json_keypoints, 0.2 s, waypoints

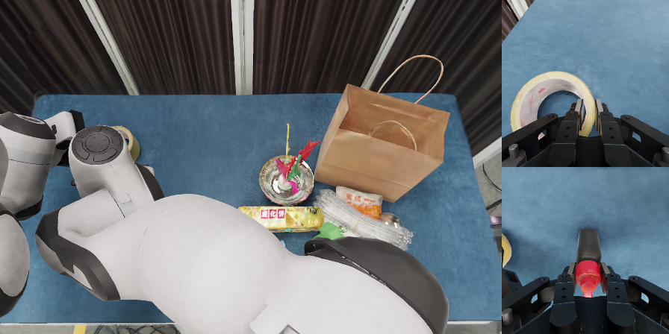R 408 306 96, -4 30 -95, -99 -13 -1, 27. L 551 327 56, 23 -53 -82, -92 -38 -1, 14. Camera 199 -23 872, 38 3 -92, 4 -100 -1
{"right": {"points": [411.8, 269.8, 210.1, 430.9, 309.2, 95.9, 384.3, 302.9, 95.6]}, "left": {"points": [523.4, 390.9, 153.7, 534.7, 320.8, 55.5, 566.4, 334.0, 55.7]}}

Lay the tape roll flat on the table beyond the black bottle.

{"right": {"points": [410.8, 268.5, 210.0, 443.6, 309.7, 95.9, 369.3, 299.6, 95.5]}, "left": {"points": [523.5, 390.7, 148.8, 541.4, 323.5, 50.5, 559.9, 331.2, 50.6]}}
